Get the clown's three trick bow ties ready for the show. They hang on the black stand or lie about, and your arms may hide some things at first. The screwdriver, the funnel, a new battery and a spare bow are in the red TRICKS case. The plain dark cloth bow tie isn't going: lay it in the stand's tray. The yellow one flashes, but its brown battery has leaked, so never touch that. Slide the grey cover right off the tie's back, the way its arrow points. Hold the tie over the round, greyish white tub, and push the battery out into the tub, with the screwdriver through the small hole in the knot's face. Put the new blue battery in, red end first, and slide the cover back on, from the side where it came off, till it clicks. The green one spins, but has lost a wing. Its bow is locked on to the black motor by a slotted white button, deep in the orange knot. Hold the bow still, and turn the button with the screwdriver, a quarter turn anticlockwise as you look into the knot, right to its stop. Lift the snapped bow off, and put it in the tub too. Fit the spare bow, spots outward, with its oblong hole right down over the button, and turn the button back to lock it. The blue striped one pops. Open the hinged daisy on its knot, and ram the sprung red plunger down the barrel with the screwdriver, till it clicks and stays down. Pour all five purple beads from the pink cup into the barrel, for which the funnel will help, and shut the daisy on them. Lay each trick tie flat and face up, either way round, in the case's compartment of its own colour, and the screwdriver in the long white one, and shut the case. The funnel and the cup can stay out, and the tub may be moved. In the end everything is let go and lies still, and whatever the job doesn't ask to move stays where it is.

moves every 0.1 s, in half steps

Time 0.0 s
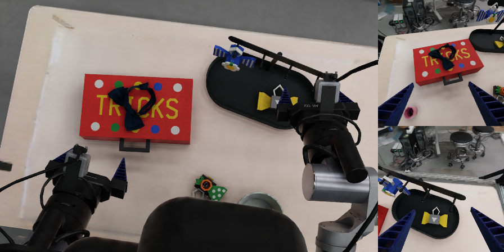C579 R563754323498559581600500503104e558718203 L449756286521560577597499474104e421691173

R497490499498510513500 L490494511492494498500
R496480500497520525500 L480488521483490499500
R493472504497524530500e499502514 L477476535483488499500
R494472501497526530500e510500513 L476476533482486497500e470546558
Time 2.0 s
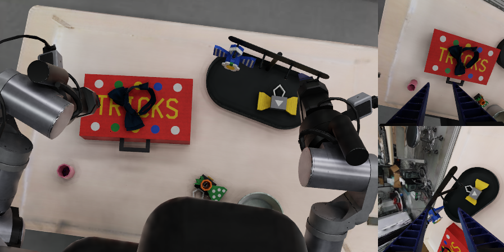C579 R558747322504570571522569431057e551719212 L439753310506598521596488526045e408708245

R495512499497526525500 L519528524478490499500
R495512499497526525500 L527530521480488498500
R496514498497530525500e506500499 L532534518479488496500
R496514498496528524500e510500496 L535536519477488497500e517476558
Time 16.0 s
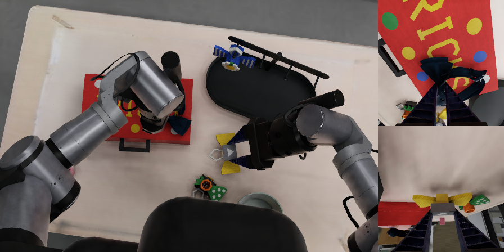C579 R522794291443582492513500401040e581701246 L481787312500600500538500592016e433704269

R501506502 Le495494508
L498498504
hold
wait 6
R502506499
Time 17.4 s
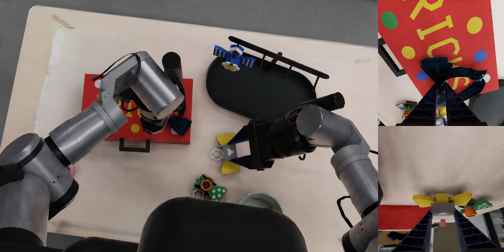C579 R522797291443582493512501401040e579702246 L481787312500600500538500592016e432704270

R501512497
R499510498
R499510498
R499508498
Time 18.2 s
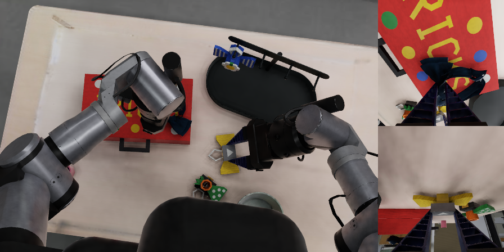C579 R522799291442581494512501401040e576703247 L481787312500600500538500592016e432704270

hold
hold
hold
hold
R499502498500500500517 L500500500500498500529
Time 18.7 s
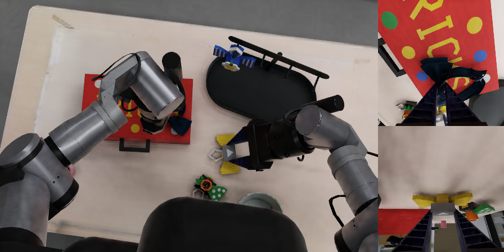C579 R522799291442581494512500401040e576703247 L481787312500600500538500592020e432704270

R500500500500500500517 L500500500500498500529
R500500500500500500515 L500500500500500500519
hold
hold
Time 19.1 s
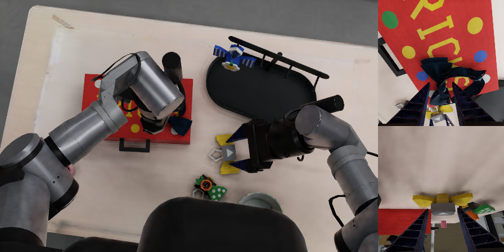C579 R522799291442581494512501401055e577703247 L481787312500600500538500593043e432703270

hold
hold
R512464500 L503462505505502497521
R522428501 L508424509510502494521
R514448501 L519436519518504487512
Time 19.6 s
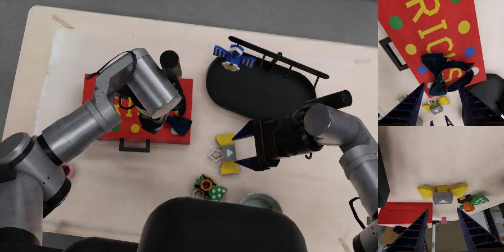C579 R525791292443582494511500401055e583700245 L482778314503600505539494592063e428703269

R496482498 L522468521523504484500
R498500497 L520488525526504482500
L524488528530504480500
L524490528531504478500
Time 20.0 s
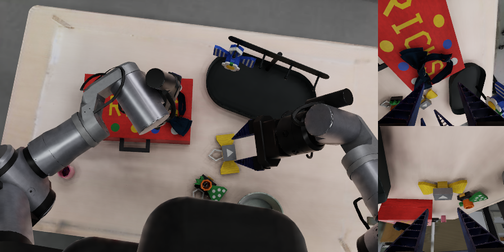C579 R525790292442581494512501401055e585700244 L487775320517595525539470587064e421705264

L526490527531506478500
L526490527531506478500
L526490527530506480500
L525492525530506480500
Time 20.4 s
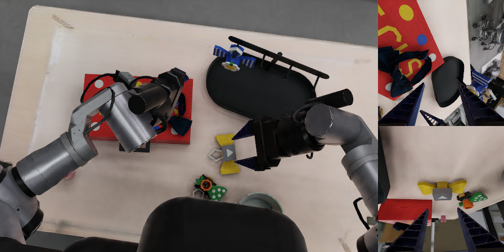C579 R525790292442581494512501401055e585700244 L493772327533583545535445576064e416708256

L523492526530504480500e493520450
L522494524530504480500e500522451
L524492528530504480500
L521494527530504480500
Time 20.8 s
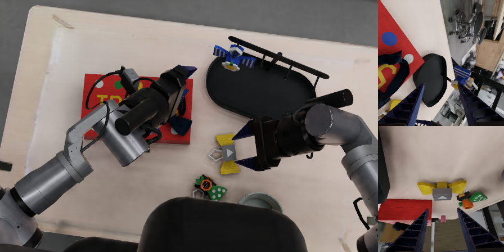C579 R525790292442581494512501401055e585700244 L499769333546564561528424559064e416711248

L524492528530504480500
L511500514516502488500
L508500514514500489500
L513494518519502489500
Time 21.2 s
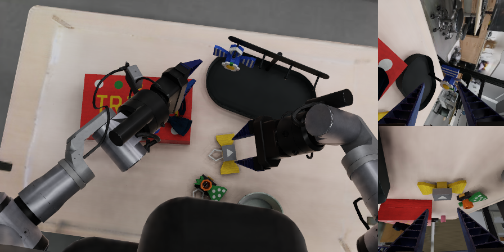C579 R525790292442581494512501401055e585700244 L502767337554549569520413545064e418713245

L513500513517502490500
L506500510510500494500
L505502509507500493500
L506498510509502492500
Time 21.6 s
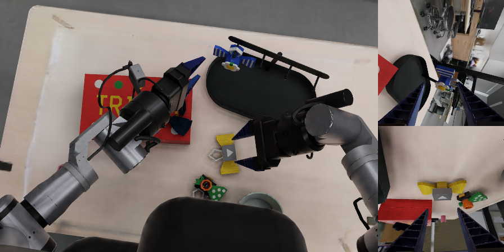C579 R525790292442581494512501401055e585700244 L504767340557539572515409538064e421715244

L505500509509502495500
L509498506509502495500
L509498506509502495500
L508498509509500495500
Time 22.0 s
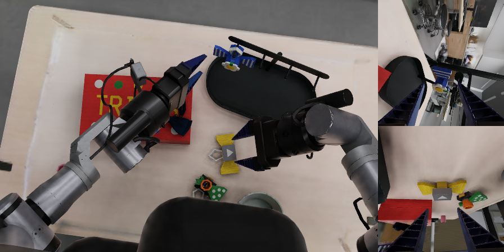C579 R525790292442581494512501401055e585700244 L505766341560532573512406532064e423715244

L507498507509500495500
L505498504
hold
hold
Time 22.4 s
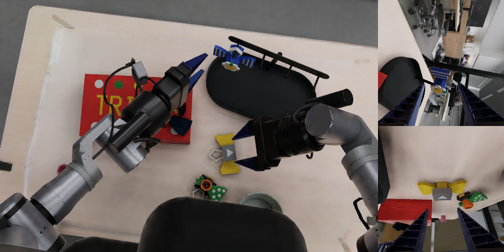C579 R525790292442581494512501401055e585700244 L506766342560529574510405529064e425715245

hold
L513506518499500503500
L520512530
L518508526498500504500
L513510518
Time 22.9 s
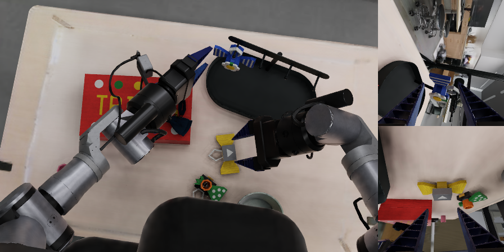C579 R525790292442581494512501401055e585700244 L508768347559531574513405530064e429715249

L515508517
L516508514
L510506508
L509504506
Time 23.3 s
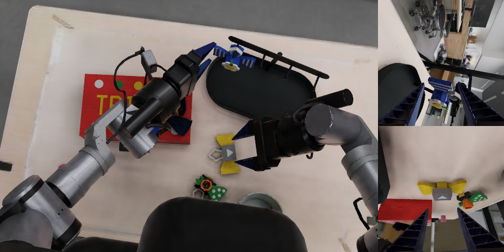C579 R525790292442581494512501401055e585700244 L511769350559531574513405530064e432714253

L509504506
L510504505
L509506506
L509504506
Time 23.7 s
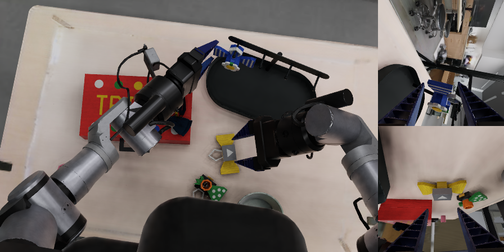C579 R525790292442581494512501401055e585700244 L512770351559531574513405530064e434713254

L509504506
L507502503
L504502500
hold
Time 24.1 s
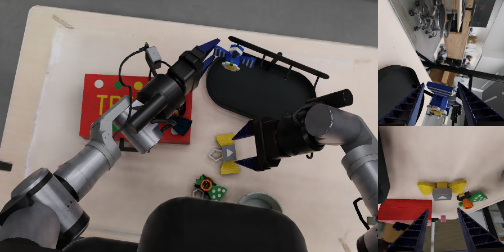C579 R525790292442581494512501401055e585700244 L513770352559532574513405530064e436713256

L502500499499500498460
L502500499499500498460
L501500497500500500460
L501500497500500500460
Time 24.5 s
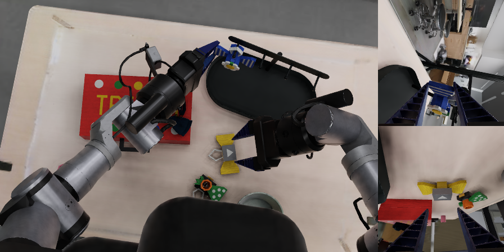C579 R525790292442581494512501401055e585700244 L513770352559531574513405530047e436713256

L502500499500500500460
L502502499500500500460
hold
hold
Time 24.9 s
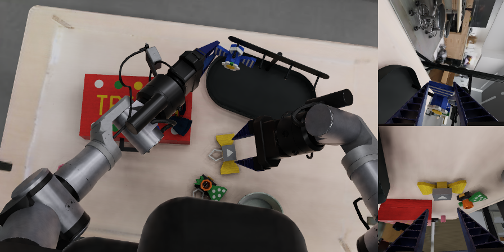C579 R525790292442581494512501401055e585699244 L513770352559531574512405530047e435713255

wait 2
R500470500 L499492491
R500442500500502500500 L496484486
R501428502503502501500 L487488468
R497428499 L478494453
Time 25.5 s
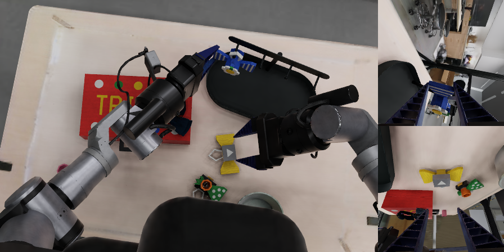C579 R525779291442581495510500400055e592695242 L512768347560531574513405530048e431714251

R498428501501502502500 L470500443496500500490
R498428501 L468494444493500500490
R500430500502502499500 L462488446482500504490
R498432501502502499500 L458486443472500508490
